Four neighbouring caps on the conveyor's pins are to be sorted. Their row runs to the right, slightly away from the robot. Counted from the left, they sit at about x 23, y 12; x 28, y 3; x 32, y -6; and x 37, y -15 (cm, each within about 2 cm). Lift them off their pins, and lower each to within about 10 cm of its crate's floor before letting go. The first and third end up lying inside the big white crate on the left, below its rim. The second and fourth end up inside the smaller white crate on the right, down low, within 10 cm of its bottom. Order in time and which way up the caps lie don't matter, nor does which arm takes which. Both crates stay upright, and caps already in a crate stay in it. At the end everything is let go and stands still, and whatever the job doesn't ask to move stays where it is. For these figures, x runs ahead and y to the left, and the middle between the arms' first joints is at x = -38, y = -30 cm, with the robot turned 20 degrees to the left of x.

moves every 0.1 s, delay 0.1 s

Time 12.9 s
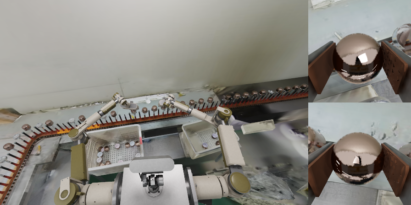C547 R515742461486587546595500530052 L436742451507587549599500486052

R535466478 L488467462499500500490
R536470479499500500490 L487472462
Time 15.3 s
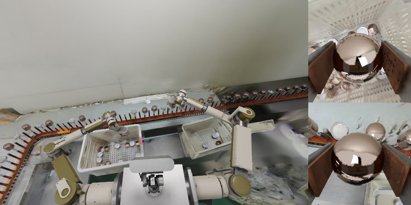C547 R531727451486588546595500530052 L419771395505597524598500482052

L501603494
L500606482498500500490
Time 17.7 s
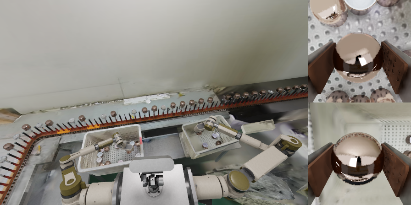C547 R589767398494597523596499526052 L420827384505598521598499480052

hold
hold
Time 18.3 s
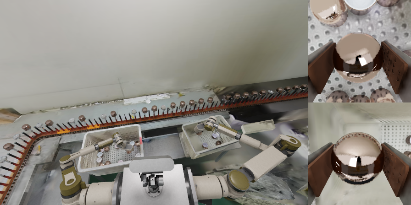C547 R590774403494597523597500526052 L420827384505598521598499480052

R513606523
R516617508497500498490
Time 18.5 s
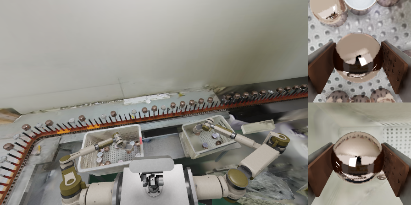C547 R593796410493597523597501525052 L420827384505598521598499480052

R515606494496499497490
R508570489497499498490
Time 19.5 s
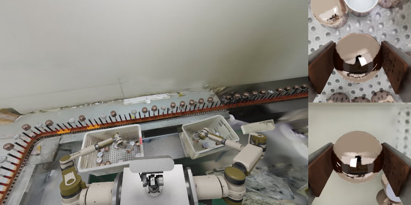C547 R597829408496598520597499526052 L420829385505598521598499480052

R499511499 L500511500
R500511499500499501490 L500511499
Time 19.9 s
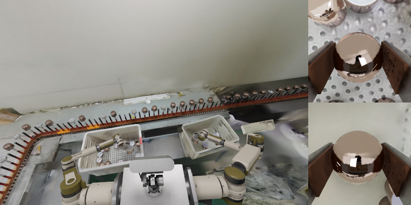C547 R597834408495598520596499527052 L420835385505598521598499481052

R499510499 L501510499
R500510499 L501509499
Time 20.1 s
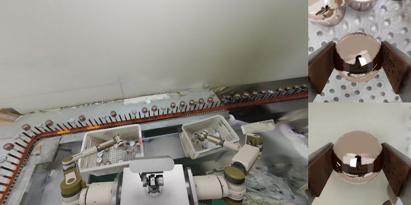C547 R597836408495598520596499527052 L420837385505598521598499481052

R500506500500500500521 L500505500500500501521
R500501500500500500521 L500501500500500501521
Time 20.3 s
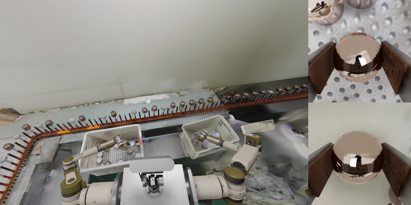C547 R597838408495598520596499527065 L420838385504598521598500481065

R500500500500500500507 L501500500500501500507
hold
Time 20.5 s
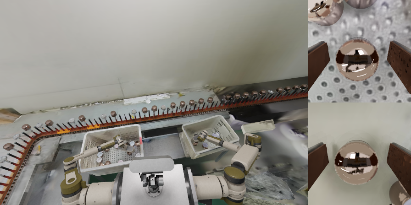C547 R597838408495598520596499527072 L420838385504598521598500480072

hold
hold
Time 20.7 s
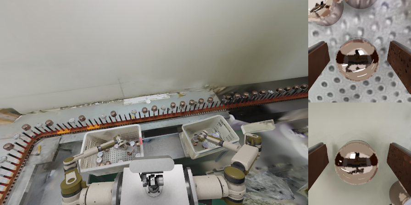C547 R597838408495598520596499527072 L420838385504598521598500480072

R500487500 L500487500
R500474500 L500474500
R501460501 L500460501
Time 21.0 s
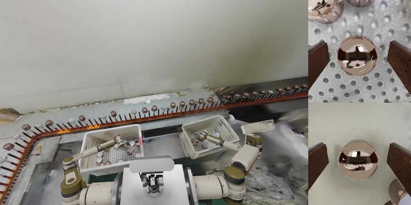C547 R597833408495598520596500527072 L421833384504598521598500480072

R501449501 L500450501
R501445502502500500500 L500447502502500499500
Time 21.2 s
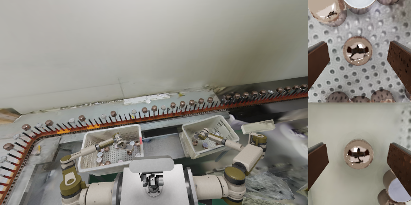C547 R597822407495598520596500527072 L421823384504598520598500480072

R501445503 L500446502
R501446502502499501512 L499446502502500500512
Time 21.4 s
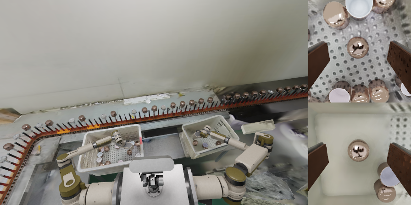C547 R597810407495598521596499527072 L421811384505598522598500480072

R501445503503499501512 L500446503502500499512
R498445504 L500447503502501499500
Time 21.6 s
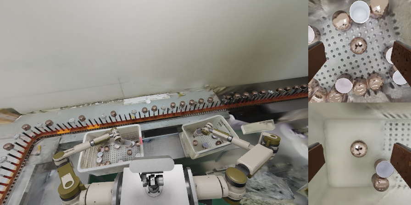C547 R597799408494597522596500528084 L421800384505597523598500480084

R493446506503499501500 L500447503503501499500
R485448509504499501500 L505449506503500499500
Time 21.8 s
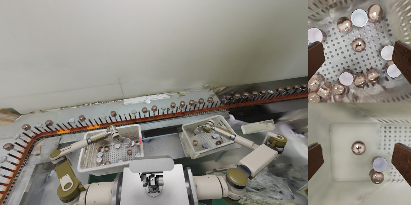C547 R595787408493597524596500528084 L421788385506597525598499479084

R479451510503499501500 L508452510503500500500
R471456514503499501500 L512457514503501499500
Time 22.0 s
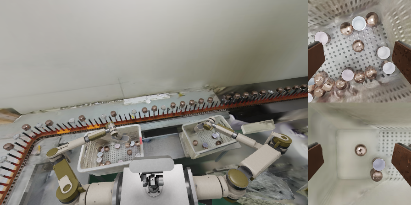C547 R591777410492596526596500529084 L422778387506596526598500479084

R466460516503499501500 L515461517503501499500
R460464517503498501500 L518465520503501499500
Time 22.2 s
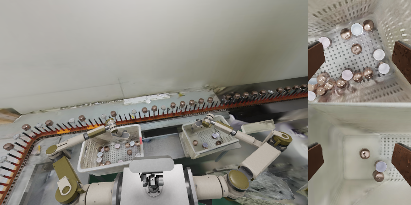C547 R584768413491596527596500529084 L425769390507596528598500479084

R458467518503499501500 L522469522
R457469517502499501500 L526470527502501500500
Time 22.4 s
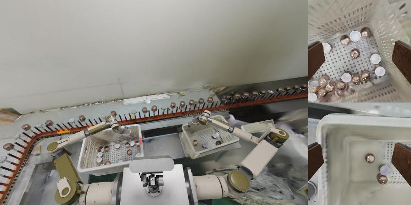C547 R575761416490595529596501530084 L429763395507595530598499479084

R457469517502498501500 L530469531503501499500
R457469517503498501500 L532469531503501499500
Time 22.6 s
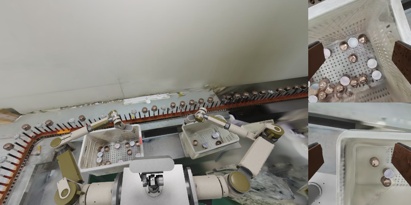C547 R565755419489595530595501531084 L435756402508595532598499478084

R457469517503499501500 L532470531503501500500
R458468517503499501500 L533470532503501499500
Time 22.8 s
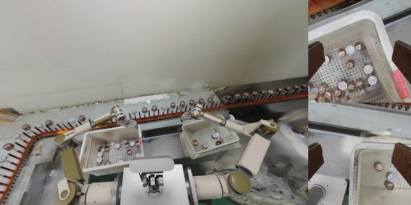C547 R556748423488594532595501531084 L441749409508594534598500478084

R457468517503498500500 L532470532503501499500
R460471516503498500500 L530472529
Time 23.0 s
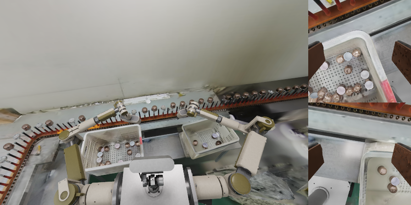C547 R547742426488593534595501532084 L448743417509593536597499477084

R462473515503498501500 L529474527502501499500
R479485508 L516485515
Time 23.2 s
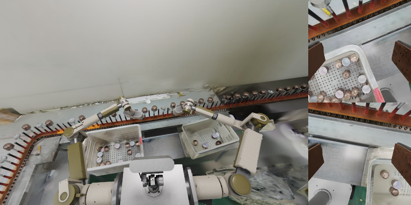C547 R539736429487592536594501533084 L454737423510593537597499477084

R494496501 L504496503
hold
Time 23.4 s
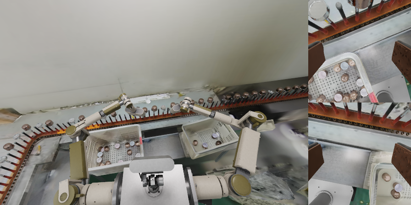C547 R538735430486592536594501534084 L455736424510592538597499477084

hold
L509503511503500499500
L533511538510501497500
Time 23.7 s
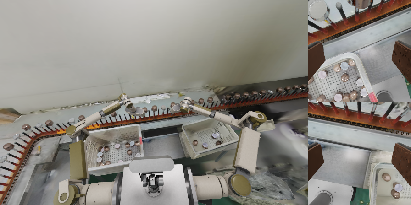C547 R538735430486592536594501534084 L456736426511591539597499477084

L558519560517503495500
L572522562519505495500
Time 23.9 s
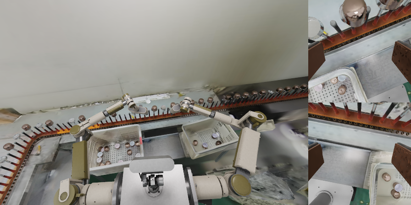C547 R538735430486592536594501534084 L467739441515585551597499474084

L567520548517505496500
L546514526511504497500
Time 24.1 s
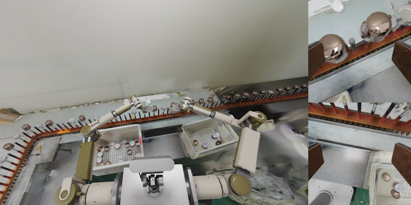C547 R538735430486592536594501534084 L482743453519576562596500471084

L518507507503502499500
L503502500
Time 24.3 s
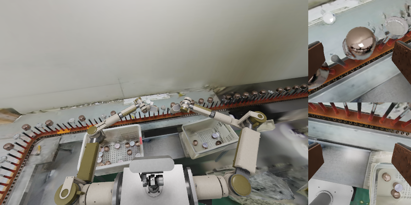C547 R538735430486592536594501534084 L487745455521574564595500469084

hold
hold
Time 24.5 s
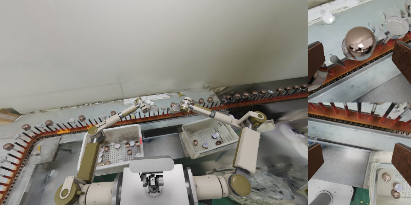C547 R538735430486592536594501534084 L486745455521574564595500469084

hold
L501504504
L503509507
L504511507
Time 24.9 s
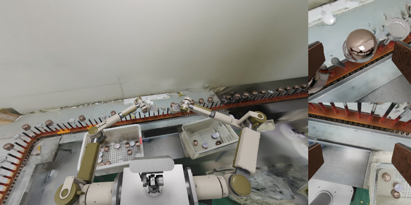C547 R538735430486592536594501534084 L487746457521574564595500469084

L504509506
L503509506
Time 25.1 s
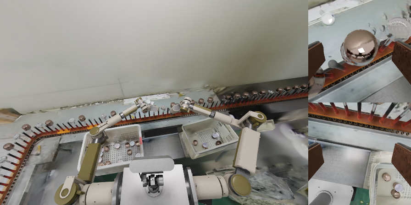C547 R538735430486592536594501534084 L487748459521574564595500469084

L503510508
L504511508
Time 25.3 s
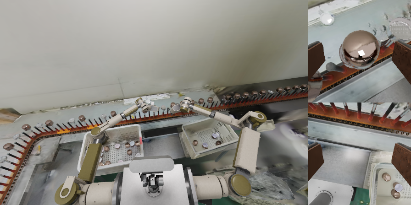C547 R538735430486592536594501534084 L488750461521574564595500469084

L504509506
L503507505
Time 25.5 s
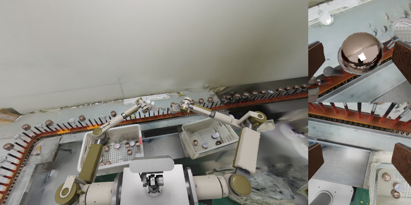C547 R538735430486592536594501534084 L488752462521574564595500469084

L502507505
L501504502501500500460
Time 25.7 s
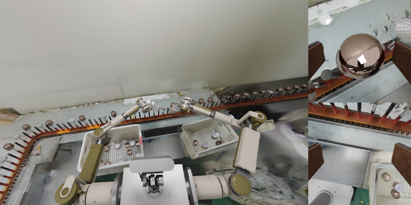C547 R538735430486592536594501534084 L489754463521574564595500469084

L501501500501500500460
L500500500500499500480
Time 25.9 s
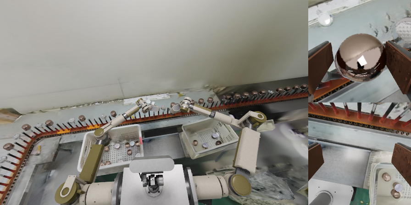C547 R538735430486592536594501534084 L489754463521573565595500469053

L500500500500500500490
L501500500500500500490
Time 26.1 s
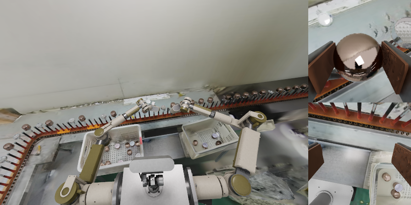C547 R538735430486592536594501534084 L489754463521573565595500470052

L500500500500500500490
L500488500
L500475500
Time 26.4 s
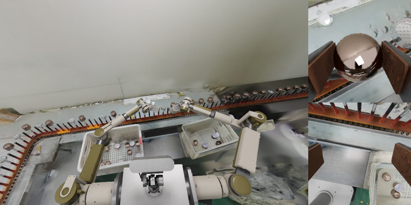C547 R538735430486592536594501534084 L489753463520574564595500470052

L491464493499500500490
L482458486
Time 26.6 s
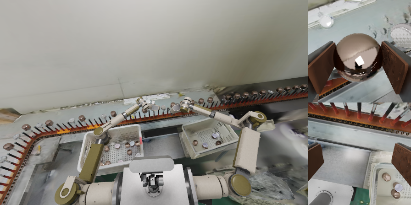C547 R538735430486592536594501534084 L488746461520574564595500469052

L472462482499499501490
L466468477498499501490
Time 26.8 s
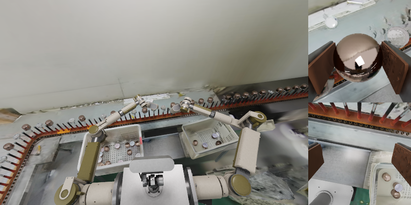C547 R538735430486592536594501534084 L483738457519575563595500470052

L467471477
L468473478498499500490
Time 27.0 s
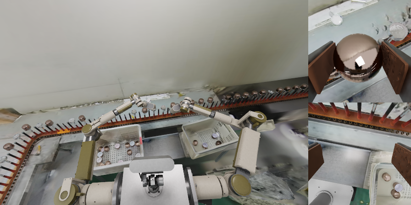C547 R538735430486592536594501534084 L476731451519576562595500470052

L482485489
L496495499
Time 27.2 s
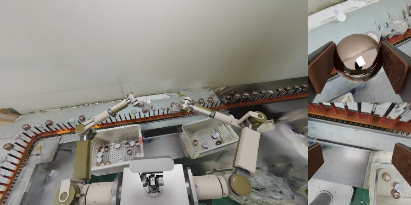C547 R538735430486592536594501534084 L471727448519577561596500471052

hold
hold
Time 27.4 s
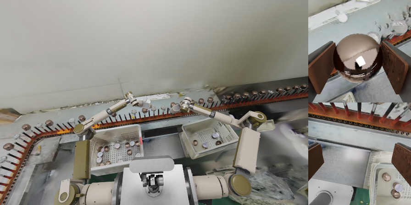C547 R538735430486592536594501534084 L471727448519577561596500471052

L494504496499500500490
L476515485495499501490
L455529470491498502490
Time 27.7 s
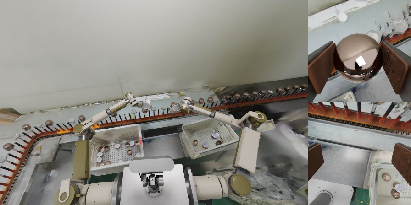C547 R538735430486592536594501534084 L467730445518579559596500471052

L440538455488497503490
L430541441485496504490
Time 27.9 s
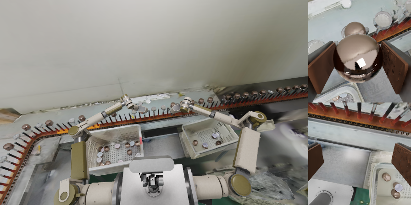C547 R538735430486592536594501534084 L455738434515584551596499473052

L428541431484496505490
L432537427485496505490
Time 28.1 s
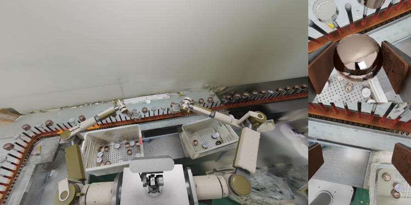C547 R538735430486592536594501534084 L440747418511591541597499476052

L441530431487497504490
L455521444490498503490
